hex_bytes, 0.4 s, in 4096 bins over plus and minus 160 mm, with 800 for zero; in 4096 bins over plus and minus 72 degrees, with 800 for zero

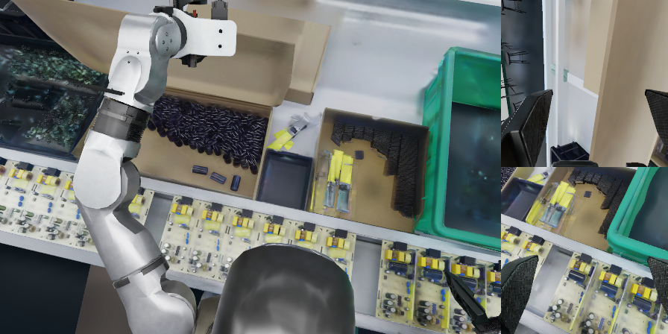R 326 517 41, -17 61 78, 98 6 17, 82. L -79 447 431, 30 63 72, -7 76 -64, 70. Camera 766, -1 93 37, 100 1 0

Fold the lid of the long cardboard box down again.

8008008008008008000006A3A9E62174C968787A06
